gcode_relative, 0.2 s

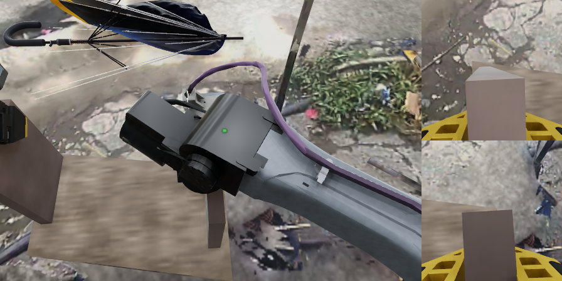R 275 9 245, 57 -2 -82, 4 -100 6, 26. L 323 361 258, 47 -3 -88, 5 -100 6, 26. Camera 3 -1 704, 55 2 -83, 1 -100 -2

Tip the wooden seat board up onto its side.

T1 G91 G1 X0.1 Y0.4 Z1.0 A0.2 B-0.1 C-0.2 S20.9
T2 G91 G1 X0.4 Y0.0 Z0.8 A0.0 B-0.3 C-0.3 S21.1
